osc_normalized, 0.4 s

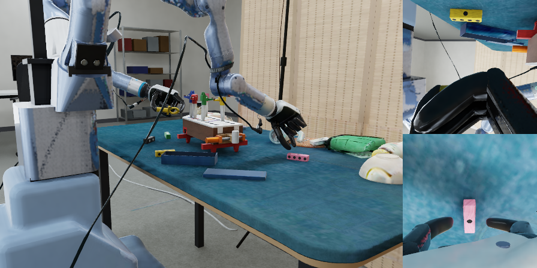R 554 -252 41, 11 -24 -96, 90 43 0, 43, tips -8 91 122, -23 124 145, -25 79 89, -39 79 74, -58 82 68. L 305 71 135, -39 -88 -26, 92 -38 -8, 76, tips 7 79 136, 22 145 146, 24 77 86, 39 75 74, 56 75 66. Camera -234 -966 266, 54 82 -18, 84 -55 0

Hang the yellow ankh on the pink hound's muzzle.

[0.000, 0.000, 0.000, 0.000, 0.000, 0.000, 0.20, 0.000, 0.000, 0.000, 0.000, 0.000, 0.000, 0.000, 0.000, 0.000, 0.000, 0.000, 0.000, 0.000, 0.000, 0.000, 0.134, 0.499, 0.176, -0.309, 0.249, 0.234, 0.38, 0.000, 0.000, 0.000, 0.000, 0.000, 0.000, 0.000, 0.000, 0.000, 0.000, 0.000, 0.000, 0.000, 0.000, 0.000]
